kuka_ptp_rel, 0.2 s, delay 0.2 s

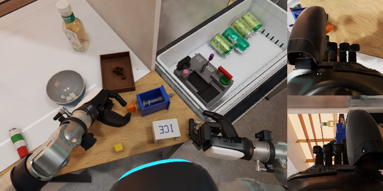R joints 32 -81 29 1 -98 65 -75, 206 -191 52, 79 26 -55, -27 96 6, 40, tips -65 72 187, -70 129 193, -56 85 122, -74 95 117, -93 101 109. L joints -48 65 -28 -40 -52 69 1, 289 20 62, 0 -81 -58, -99 -10 14, 28, tips -25 -72 196, -26 -121 201, -29 -83 134, -49 -88 131, -70 -93 128. Camera 72 19 630, 40 -10 -91, -25 -97 0

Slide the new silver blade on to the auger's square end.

R: PTP_REL {A1 0.19, A2 -0.15, A3 -0.04, A4 -0.34, A5 -0.23, A6 0.16, A7 0.35}
R: GRIP(35.9)
L: GRIP(34.1)
